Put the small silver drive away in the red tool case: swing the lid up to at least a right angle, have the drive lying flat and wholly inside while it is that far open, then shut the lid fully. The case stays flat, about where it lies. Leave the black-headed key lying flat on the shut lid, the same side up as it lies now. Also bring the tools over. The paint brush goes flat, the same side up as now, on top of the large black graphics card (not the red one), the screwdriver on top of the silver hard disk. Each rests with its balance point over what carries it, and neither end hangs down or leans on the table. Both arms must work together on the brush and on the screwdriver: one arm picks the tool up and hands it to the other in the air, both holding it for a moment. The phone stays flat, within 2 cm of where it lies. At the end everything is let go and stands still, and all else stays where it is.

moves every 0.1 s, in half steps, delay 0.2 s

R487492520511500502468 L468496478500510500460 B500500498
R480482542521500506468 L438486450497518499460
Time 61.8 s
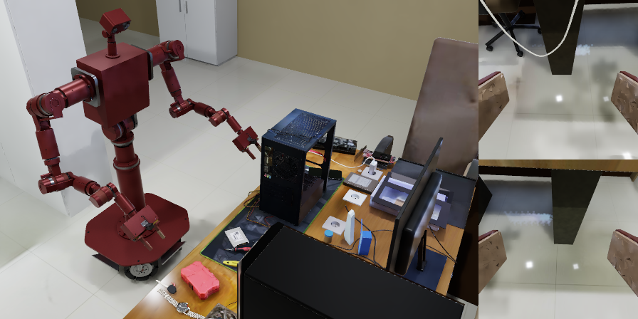C534 R415821571563565459447498415074e307787636 L526827745562569463446504416074e424787815 E500539

R471476558530500509492 L411484432496526501460
R463472568535500510500 L395482421494530502466
R462468569535502510500 L389482420494532502485
R463468570535502510500 L391480419496532501500
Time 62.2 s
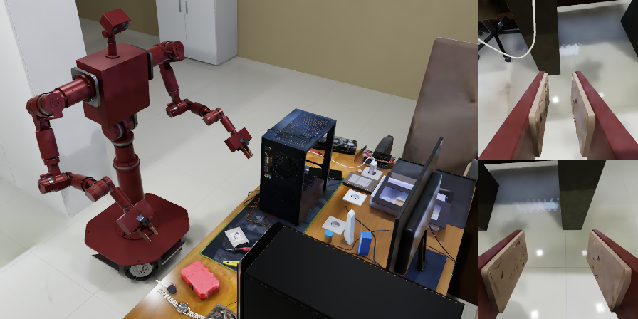C534 R408818580559575470446510417042e307787636 L512825735556568453434504425007e420787817 E500539

R463468570535500510500 L391480419496532501500
R463468570535500510500 L391480419496532501500
R463468570537500509500 L391480419496530501500
R462468569537500509500 L389478420494530502500
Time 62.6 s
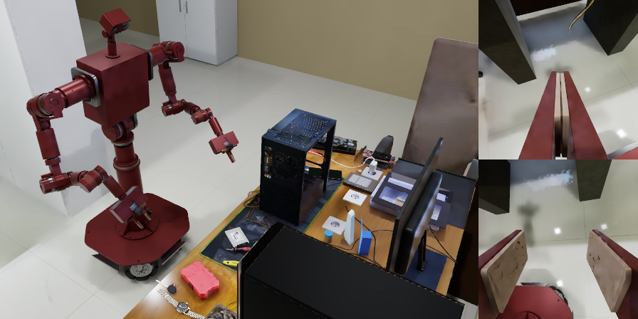C534 R398811596551586494442530424042e310786635 L487820716541567438416502446000e414788816 E500539

R462468569535500510500 L389478420494532502500
R463468570535500510500 L391478419496532501500
R465468566535502510500 L391478419496532501500
R465470564534502508500 L391476419494532499500
